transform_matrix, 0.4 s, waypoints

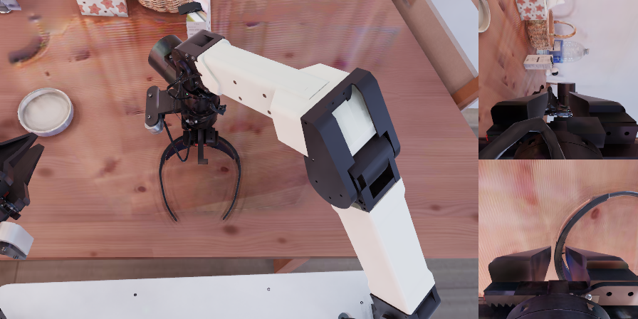R 334 -6 30, -2 0 -100, -100 2 2, 19. L 245 228 198, 84 -53 -10, 9 -6 99, 29. Camera -2 -2 725, 38 -10 -92, -5 -100 8
right matrix: -0.017 -1.000 -0.020 0.334 -1.000 0.017 0.000 -0.006 0.000 0.020 -1.000 0.030; gripper: 0.019
left matrix: 0.530 0.086 0.844 0.245 0.848 -0.060 -0.526 0.228 0.005 0.994 -0.105 0.198; gripper: 0.029

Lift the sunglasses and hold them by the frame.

right matrix: -0.017 -0.999 -0.036 0.333 -1.000 0.017 -0.004 -0.007 0.004 0.036 -0.999 0.076; gripper: 0.030
left matrix: 0.530 0.086 0.844 0.245 0.848 -0.059 -0.526 0.228 0.005 0.995 -0.104 0.198; gripper: 0.030
